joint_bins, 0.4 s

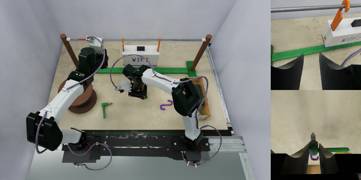R joints 48 118 95 -64 -3 -38, 267 -36 65, 0 9 -100, 100 -8 -1, 19. L joints -20 75 62 -5 -5 -5, 404 174 263, 92 -23 -32, -22 -97 6, 35. Camera -171 11 957, 48 -1 -88, 0 -100 1

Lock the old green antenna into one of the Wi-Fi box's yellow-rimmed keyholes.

121 128 141 133 119 176 0 160 105 91 139 201 102 103
